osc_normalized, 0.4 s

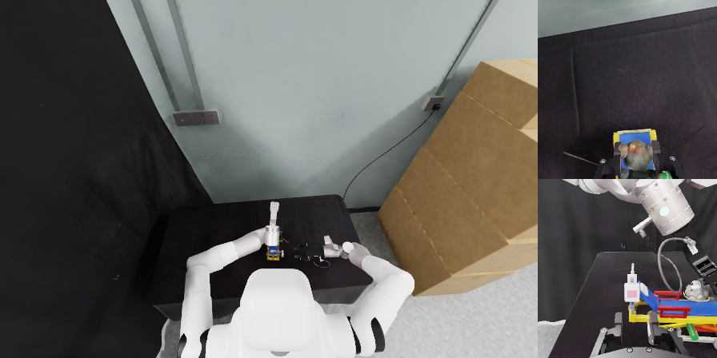R 379 -137 126, 4 100 -1, 100 -4 3, 32. L 536 -27 116, 60 -7 -80, -13 -99 -1, 36. Camera -58 14 1181, 67 -3 -74, -7 -100 -3

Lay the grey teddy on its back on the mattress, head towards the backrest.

[0.000, 0.000, 0.000, 0.000, 0.000, 0.000, 0.11, -0.001, -0.002, -0.024, 0.000, 0.000, 0.000, 0.39]
